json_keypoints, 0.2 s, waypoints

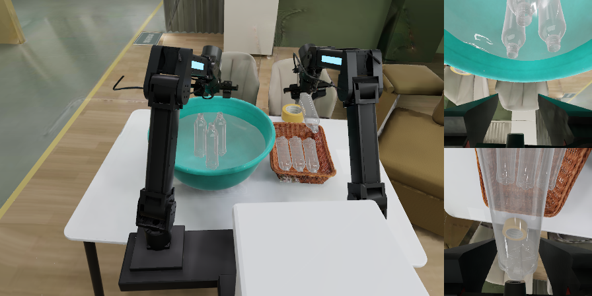R 551 -244 267, 47 -14 -87, 5 99 -13, 49. L 534 95 302, 67 -17 -72, 22 97 -3, 55. Camera -466 128 847, 78 -5 -62, -5 -100 1
{"right": {"points": [495.0, -227.3, 372.1, 549.4, -278.2, 271.8, 552.8, -209.6, 262.8]}, "left": {"points": [453.2, 115.6, 388.9, 542.1, 131.6, 301.3, 525.3, 58.2, 303.3]}}

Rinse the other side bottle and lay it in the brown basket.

{"right": {"points": [518.6, -251.0, 329.5, 552.0, -297.1, 222.9, 555.5, -270.1, 216.0]}, "left": {"points": [461.0, 105.3, 375.8, 548.5, 126.2, 287.7, 533.8, 51.8, 288.2]}}
